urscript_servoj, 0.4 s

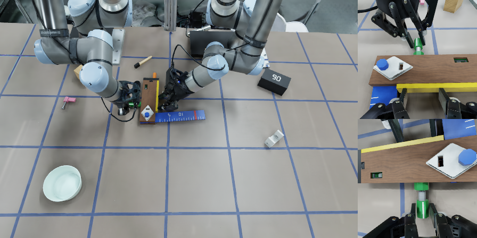R joints 94 -76 125 -122 -79 -86, 363 -167 23, -32 17 -93, 95 0 -32, 27. L joints -104 -115 -136 -7 49 72, 354 -36 26, 0 -67 -74, -100 1 0, 56. Camera 891 -2 803, -51 5 -86, 1 100 5
servoj([1.6320, -1.3339, 2.1782, -2.1245, -1.3857, -1.4988]) # right
rq_move(175) # right
servoj([-1.8232, -2.0079, -2.3787, -0.1144, 0.8585, 1.2646]) # left
rq_move(91) # left

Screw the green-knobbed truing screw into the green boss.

servoj([1.7248, -1.4586, 2.4408, -2.6548, -1.5138, -1.4095]) # right
rq_move(174) # right
servoj([-1.8232, -2.0079, -2.3787, -0.1144, 0.8597, 1.2646]) # left
